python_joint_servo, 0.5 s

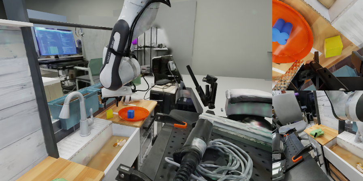R joints -13 62 -11 -90 -4 173 33, 680 -306 195, 27 -27 -92, 71 71 0, 63. Camera 213 352 518, 41 -87 -29, -90 -43 0
arm.servo_j([-0.229, 1.081, -0.198, -1.576, -0.069, 3.024, 0.571])
arm.gripper.move(0.063)

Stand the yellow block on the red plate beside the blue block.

arm.servo_j([-0.222, 1.097, -0.208, -1.554, -0.072, 3.034, 0.565])
arm.gripper.move(0.062)
